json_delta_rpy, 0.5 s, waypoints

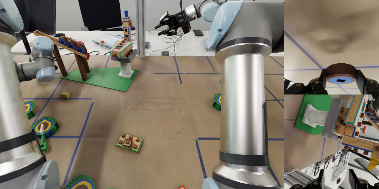R 860 -107 250, 9 87 -49, -17 50 85, 43. L 696 611 65, 30 63 -72, -94 33 -10, 51. Camera -67 -31 587, 74 2 -67, 2 -100 -1

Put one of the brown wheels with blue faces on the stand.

{"right": {"position": {"x": -0.1, "y": 0.1, "z": 0.0}}, "left": {"position": {"x": 0.7, "y": -46.4, "z": 122.6}, "rotation": {"roll": -27.3, "pitch": -21.1, "yaw": 22.5}, "grip": 0.12}}
